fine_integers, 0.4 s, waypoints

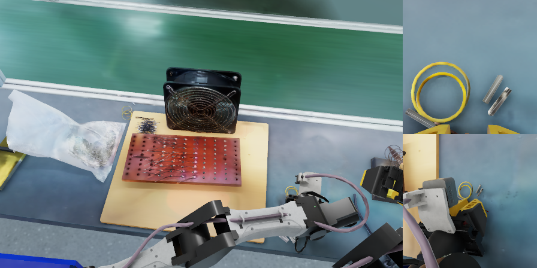R 279 -385 226, 47 46 -76, 0 -86 -52, 94. L 322 -253 13, 67 2 -75, 1 -100 -1, 19. Camera -116 -44 968, 54 7 -84, 13 -99 0
27930,-38477,22598,-25318,1741,-6272,9400,32206,-25297,1296,-29195,-87,-11152,1890

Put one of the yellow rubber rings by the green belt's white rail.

27954,-38479,22619,-25320,1737,-6278,9400,32172,-25207,1047,-29187,-26,-11091,0
